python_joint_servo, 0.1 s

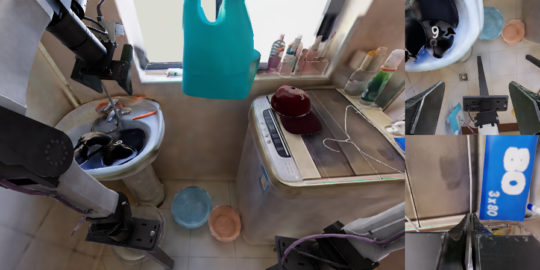R joints -59 93 74 -47 -30 -55, 237 -552 615, 61 -5 -79, 1 -100 7, 3. L joints 11 85 111 -87 6 11, 276 311 789, 49 -1 -87, -3 -100 0, 87. Camera -107 5 1034, 68 11 -73, 13 -99 -3
right.servo_j([-1.032, 1.620, 1.293, -0.816, -0.526, -0.953])
right.gripper.move(0.003)
left.servo_j([0.195, 1.483, 1.931, -1.516, 0.104, 0.190])
left.gripper.move(0.087)

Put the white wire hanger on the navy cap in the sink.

right.servo_j([-1.042, 1.572, 1.339, -0.847, -0.574, -0.982])
right.gripper.move(0.000)
